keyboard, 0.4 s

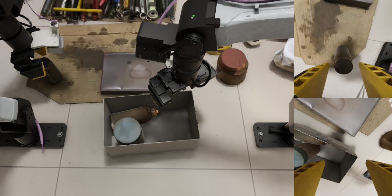R 54 576 329, -4 100 8, 86 -1 52, 94. L -328 611 450, 17 99 1, 17 -1 -99, 69. Camera 707, -4 88 47, 100 5 0

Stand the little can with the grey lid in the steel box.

R> d45 w33 q11 L> x3
